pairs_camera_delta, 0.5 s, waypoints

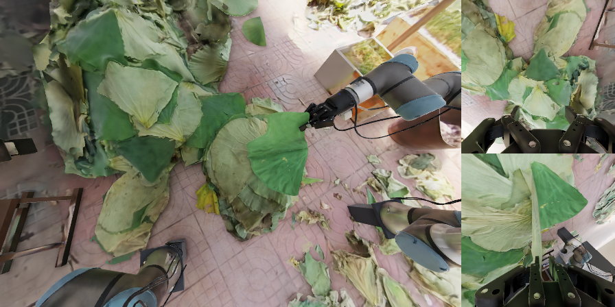R 283 -111 519, -77 50 40, 12 72 -68, 23. L -351 -8 194, -14 -23 96, -99 10 -12, 88. Camera 826, 8 -28 -96

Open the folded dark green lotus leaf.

R: position x=+4 y=+35 z=-18 rotation rx=+11.9 ry=-1.0 rz=-1.3 grip=-1
